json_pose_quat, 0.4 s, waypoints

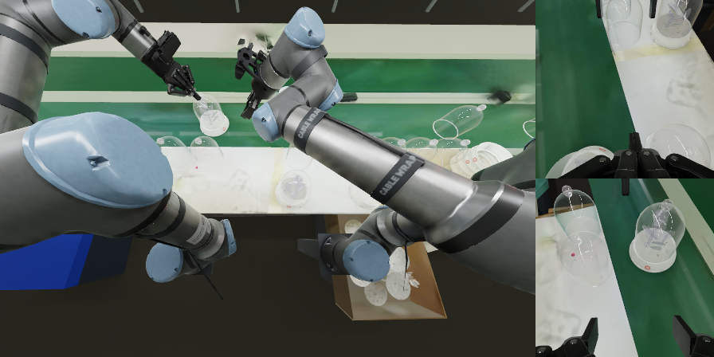R 507 73 284, 14 51 -85, 96 -26 0, 76. L 550 255 291, -14 -51 -85, -97 26 1, 0. Camera 71 -1 755, 33 0 -94, 0 -100 1
{"right": {"position": [0.507, 0.073, 0.284], "rotation": [0.165, -0.765, -0.584, -0.217], "gripper": 0.076}, "left": {"position": [0.550, 0.255, 0.291], "rotation": [0.222, 0.584, -0.763, 0.167], "gripper": 0.000}}

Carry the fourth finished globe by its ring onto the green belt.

{"right": {"position": [0.484, 0.045, 0.284], "rotation": [0.169, -0.752, -0.600, -0.213], "gripper": 0.075}, "left": {"position": [0.524, 0.233, 0.292], "rotation": [0.216, 0.601, -0.750, 0.173]}}
